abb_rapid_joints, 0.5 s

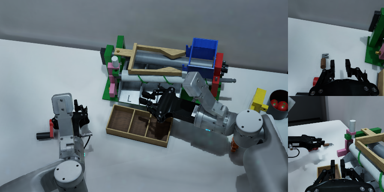R joints 56 11 -52 -35 41 -8 57, 602 58 134, 25 96 -14, 97 -25 0, 11. L joints -42 42 69 -97 -74 -5 65, 579 252 78, 89 29 -36, 32 -95 4, 23. Camera 103 -15 1043, 48 8 -87, 15 -99 0
T_ROB_R: MoveAbsJ [56.4,10.9,-52.1,-35.3,40.9,-7.6,56.8], vmax, fine, tool0;
T_ROB_R: g_MoveTo 11.1;
T_ROB_L: MoveAbsJ [-42.1,42.1,69.3,-96.7,-73.9,-4.8,65.2], vmax, fine, tool0;
T_ROB_L: g_MoveTo 22.7;

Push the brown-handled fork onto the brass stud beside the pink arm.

T_ROB_R: g_MoveTo 10.5;
T_ROB_L: MoveAbsJ [-42.4,43.8,66.4,-95.9,-83.1,0.8,66.4], vmax, fine, tool0;
T_ROB_L: g_MoveTo 22.8;
